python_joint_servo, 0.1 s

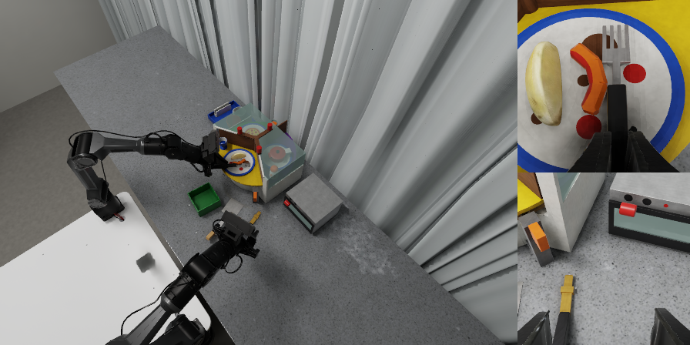R joints 6 60 -61 10 42 -9, 307 -228 207, 77 24 -59, 30 -96 -1, 49. L joints -32 100 -81 -6 29 4, 419 53 126, 62 -42 -67, -56 -83 0, 10. Camera 111 -516 1065, 34 41 -84, 77 -64 0
right.servo_j([0.113, 1.043, -1.062, 0.173, 0.725, -0.148])
right.gripper.move(0.049)
left.servo_j([-0.557, 1.752, -1.418, -0.096, 0.498, 0.063])
left.gripper.move(0.010)

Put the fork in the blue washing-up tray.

right.gripper.move(0.050)
left.servo_j([-0.517, 1.639, -1.415, -0.094, 0.564, 0.062])
left.gripper.move(0.006)
